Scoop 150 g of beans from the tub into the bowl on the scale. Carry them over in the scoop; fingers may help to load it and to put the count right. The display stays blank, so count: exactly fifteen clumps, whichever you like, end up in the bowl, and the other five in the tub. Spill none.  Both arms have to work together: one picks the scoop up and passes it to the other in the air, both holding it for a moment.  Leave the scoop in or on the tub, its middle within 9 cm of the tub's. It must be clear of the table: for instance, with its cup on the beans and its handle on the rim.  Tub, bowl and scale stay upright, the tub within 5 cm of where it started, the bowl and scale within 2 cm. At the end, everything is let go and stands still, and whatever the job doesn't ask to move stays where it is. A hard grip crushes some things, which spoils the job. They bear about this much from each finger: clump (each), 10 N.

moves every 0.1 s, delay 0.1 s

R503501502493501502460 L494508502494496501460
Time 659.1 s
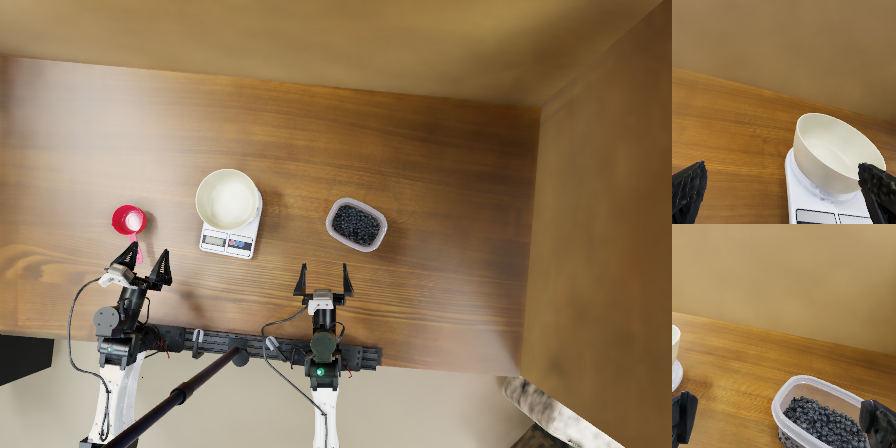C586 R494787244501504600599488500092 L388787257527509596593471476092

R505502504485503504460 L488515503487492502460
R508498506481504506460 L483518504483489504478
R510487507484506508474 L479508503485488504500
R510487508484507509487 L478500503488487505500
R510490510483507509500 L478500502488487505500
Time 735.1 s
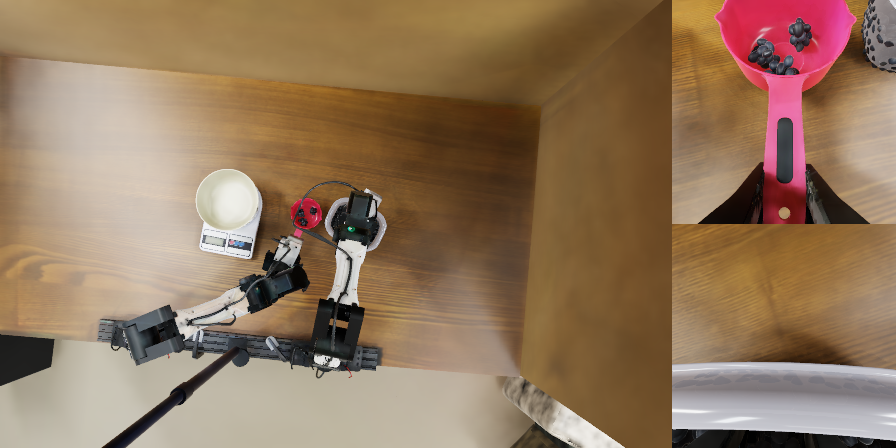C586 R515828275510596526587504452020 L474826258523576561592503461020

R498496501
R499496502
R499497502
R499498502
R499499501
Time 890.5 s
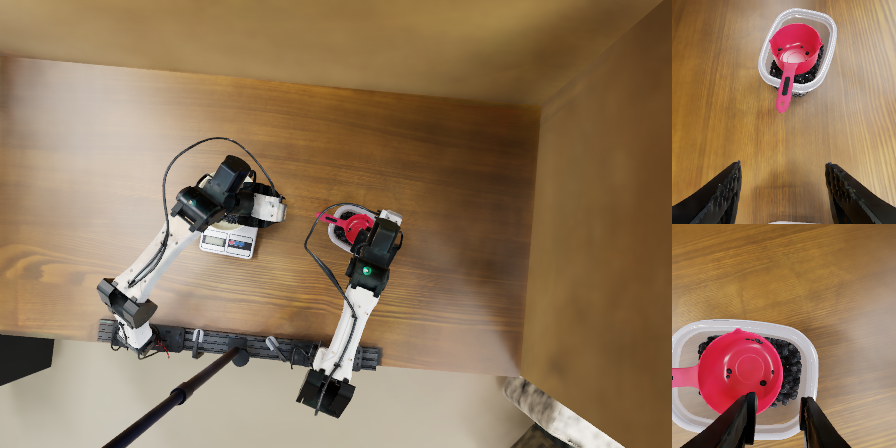C586 R527794261516591538590502457023 L471782277567574495483509402050

R500481499506500498500
R500483500505500498500
R500482500505500498500
R500481500506500498500
R500482500505500498500
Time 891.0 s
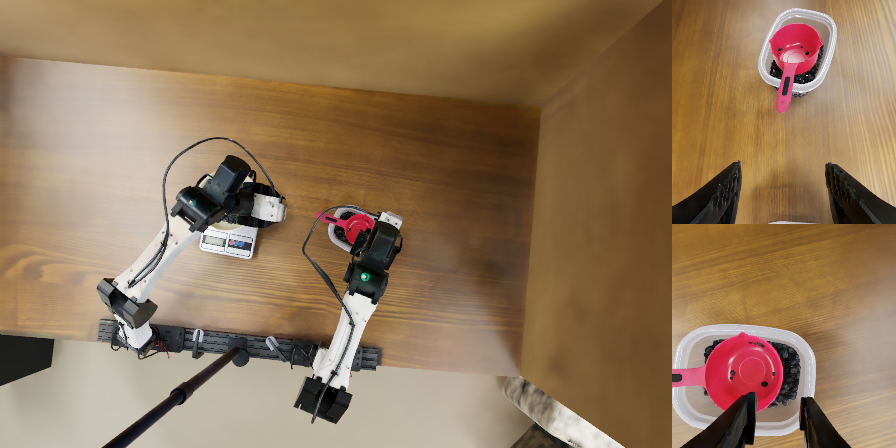C586 R527792261518589541590502457023 L471782277567574495483509402050

R500484500505500498500
R500487501504500498500
R500487501504500498500
R500488501503500498500
R500488501504500499500
R499489501503500499500
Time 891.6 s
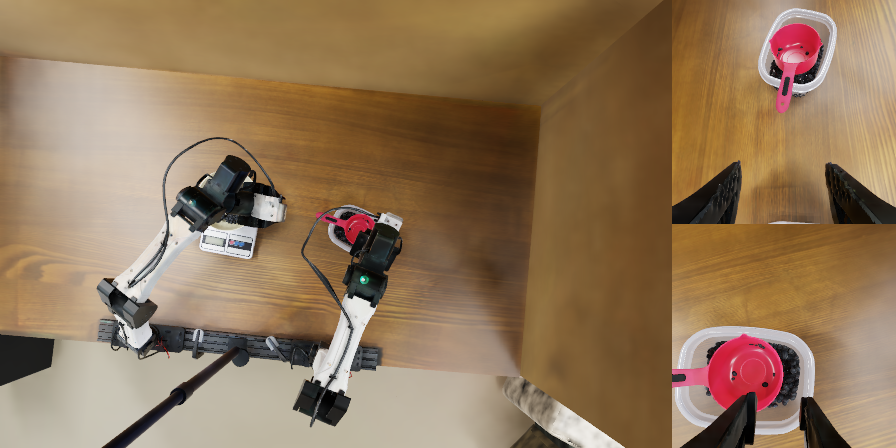C586 R527790261518588543590502457023 L471782277567574495483509402050

R499491501
R500495502
R500496502
R500496502
R500497501
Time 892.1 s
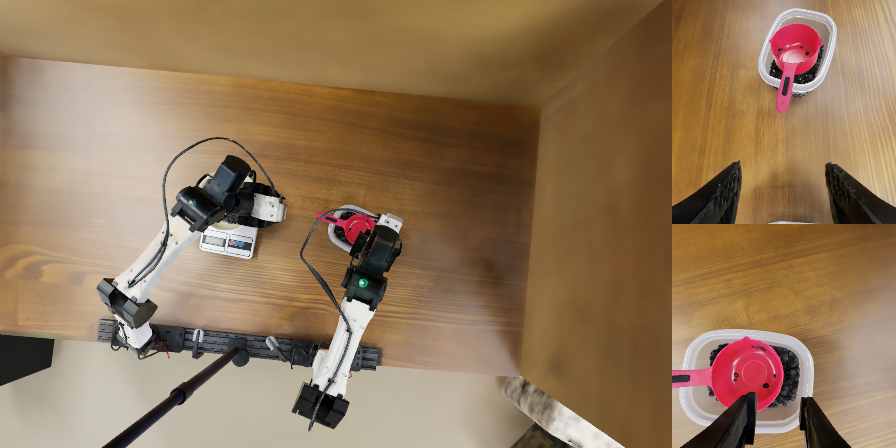C586 R527788261519587545590502457023 L471782277567574495483509402050

hold
hold
hold
hold
hold
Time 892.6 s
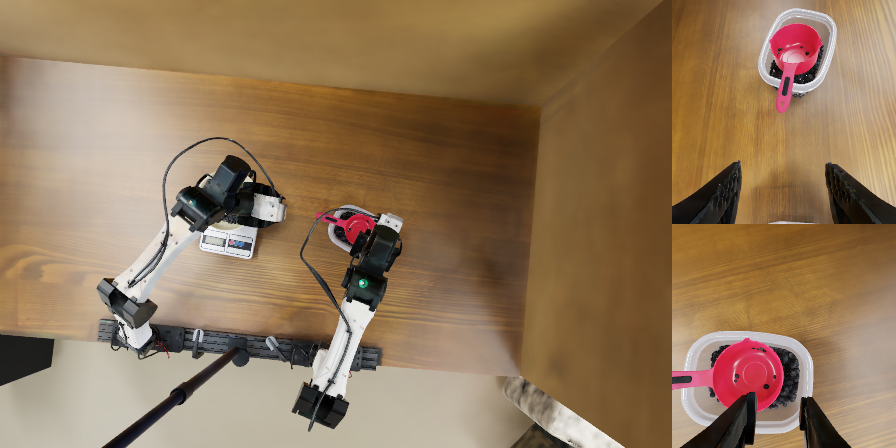C586 R527788261519587545590502457023 L471782277567574495483509402050

hold
hold
hold
hold
hold
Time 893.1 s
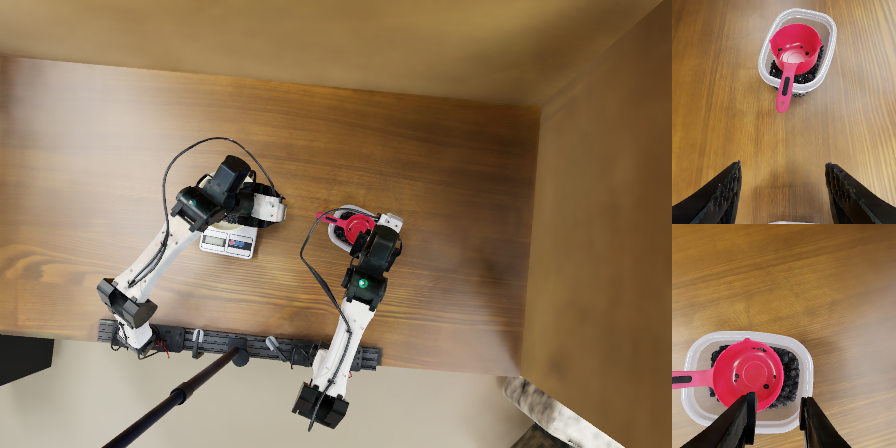C586 R527788261519587545590502457023 L471782276567574495483509402050

hold
hold
hold
hold
hold
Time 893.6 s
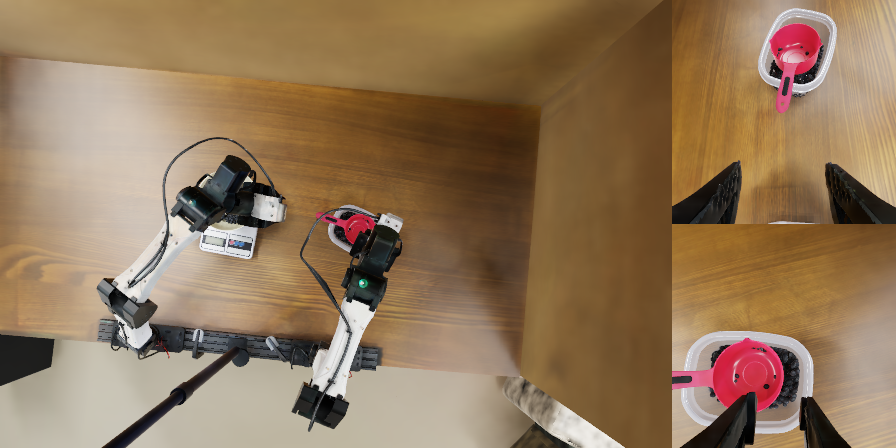C586 R527788261519587545590502457023 L471782276567574495483509402050

done
